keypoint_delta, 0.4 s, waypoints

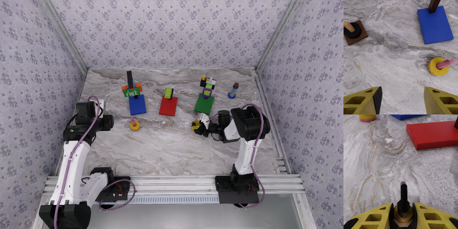R 113 945 479, -88 36 32, 34 -1 94, 17. L -314 757 417, -2 77 64, 100 0 3, 43. Camera 957, -1 86 50, 100 1 0

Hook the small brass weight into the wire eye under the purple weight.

R499463497506501516497502488 L500500500495500500504500500
